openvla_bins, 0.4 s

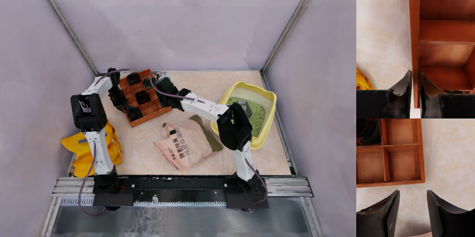R -61 -100 910, -26 -26 93, 92 -36 15, 42. L -321 -53 999, -1 43 90, 89 -41 20, 7. Camera 874, -4 -50 -87

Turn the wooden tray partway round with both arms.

87 137 159 138 119 118 120 128 128 128 128 128 128 0
